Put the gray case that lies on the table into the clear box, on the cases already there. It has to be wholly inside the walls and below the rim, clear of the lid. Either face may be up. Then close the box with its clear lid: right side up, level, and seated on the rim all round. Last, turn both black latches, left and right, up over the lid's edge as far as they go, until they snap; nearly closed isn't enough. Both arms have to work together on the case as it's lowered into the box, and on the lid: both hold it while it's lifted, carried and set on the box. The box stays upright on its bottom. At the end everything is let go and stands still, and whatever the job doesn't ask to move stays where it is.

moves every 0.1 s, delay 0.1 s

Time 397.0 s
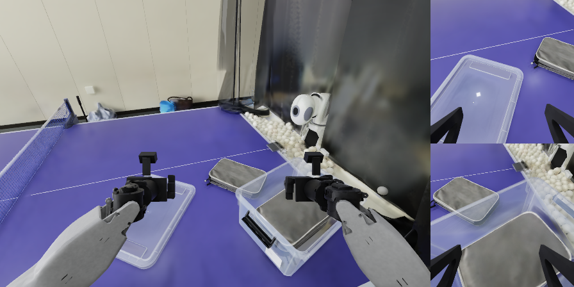C534 R566614363500556583600499500089e618641241 L452613362499555584600500501089e389626239 E500533

B517510493
B517510492
B517511493
B517511492
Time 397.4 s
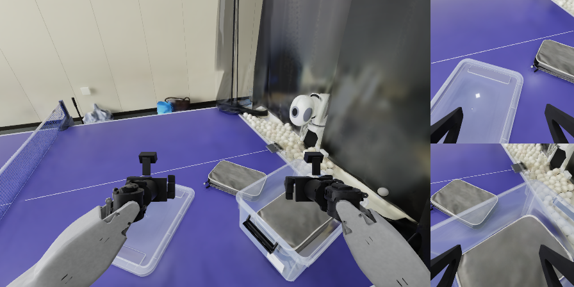C534 R566614363500556583600499500089e618641241 L452613362499555584600500501089e389626239 E500533

R500498500 B517511492
B517510493
L500498500 B517510493
B517510493
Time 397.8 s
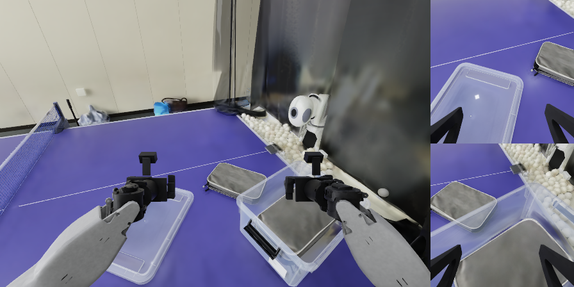C534 R566614363500556583600499500089e618641241 L452613362499555584600500501089e389626239 E500533

L500498500 B517510492
B517510492
B517510492
L500498500 B517510492
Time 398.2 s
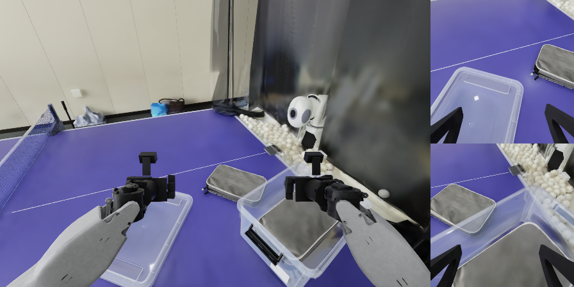C534 R566614363500556583600499500089e618641241 L452613362499555584600500501089e389626239 E500533

L500498500 B517511493
B518511493
B518511493
B518510492
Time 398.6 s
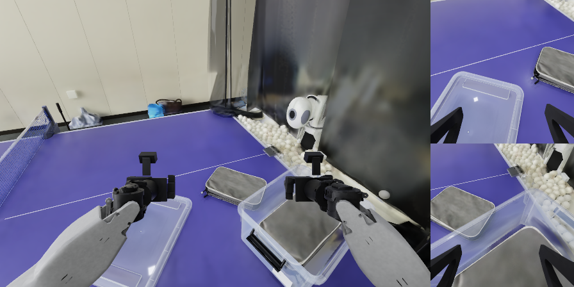C534 R566614363500556583600499500089e618641241 L452613362499555584600500501089e390626239 E500533

B517510492
B517510492
B512508495
B508506497
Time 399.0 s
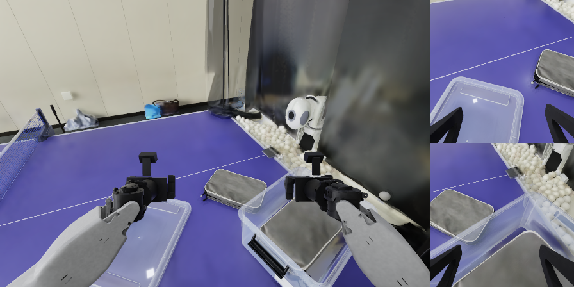C534 R566614363500556583600499500089e618641240 L452613362499555584600500501089e390626238 E500533

L500498500 B504503499
hold
hold
hold
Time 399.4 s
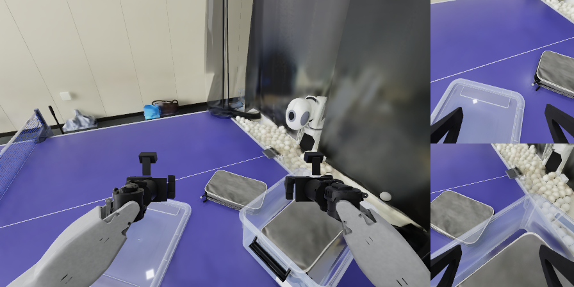C534 R566614363500556583600499500089e618641241 L452613362499555584600500501089e389626239 E500538

R500498500 L500498500 E499614
E499614
E500571
L500498500 E500514
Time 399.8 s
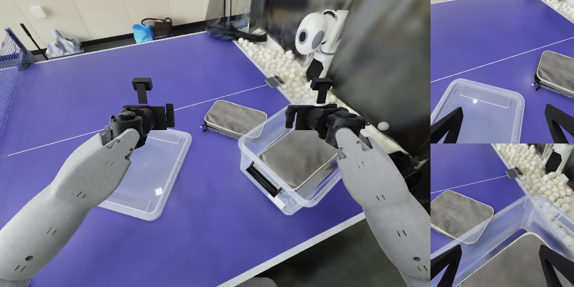C558 R566608361500556583600499500089e618634239 L452607360499555584600500501089e390620237 E500554

hold
hold
R498499512498502503500 L509499512497502498500
R497498512494504502500 L510499512497502498500
R494498520494504504500e471480507 L516496519496502496500e505466514
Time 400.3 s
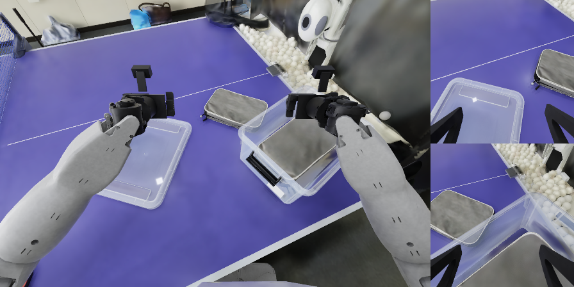C558 R566611363500558582600502499089e615634240 L454609363501557582600498499089e390618239 E500556

R496493513495504503500e475473501 L511496512497501498500e496455505
R497491507495504501500e479470496 L501491509e495454498
R497490499495503499500e485468491 L490484506e496459490
R499492500495503499500e490474494 L497492501e499471492
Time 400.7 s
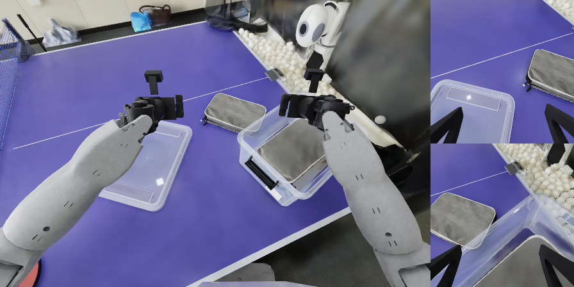C558 R565618367502561579600504495089e608639241 L457617367504558581600496498089e390618242 E500556

R497497513494504503500e479475504 L510499510496503498500e510476504
R495495512494503503500 L509499511496502497500
R495493506494503501500 L506493507
R495490512496503503500 L511491512497502498500
